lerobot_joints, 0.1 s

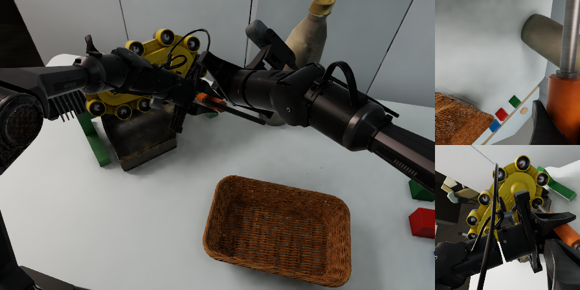R joints 42 104 -87 -6 22 60, 395 65 307, 59 58 -56, 6 -72 -69, 0. L joints -11 112 -76 -67 39 -24, 449 84 201, 38 -69 -62, 70 -22 67, 23. Camera -54 -6 715, 60 9 -79, 18 -98 2
{"right_j1.pos": 42.1, "right_j2.pos": 103.8, "right_j3.pos": -87.2, "right_j4.pos": -6.4, "right_j5.pos": 21.9, "right_j6.pos": 59.6, "right_grip.pos": 0, "left_j1.pos": -11.4, "left_j2.pos": 111.6, "left_j3.pos": -76.1, "left_j4.pos": -67.5, "left_j5.pos": 39.5, "left_j6.pos": -24.4, "left_grip.pos": 23}

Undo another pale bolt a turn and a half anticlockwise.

{"right_j1.pos": 42.1, "right_j2.pos": 103.8, "right_j3.pos": -87.2, "right_j4.pos": -6.4, "right_j5.pos": 21.9, "right_j6.pos": 59.6, "right_grip.pos": 0, "left_j1.pos": -11.4, "left_j2.pos": 111.4, "left_j3.pos": -75.4, "left_j4.pos": -67.1, "left_j5.pos": 37.3, "left_j6.pos": -25.2, "left_grip.pos": 0}
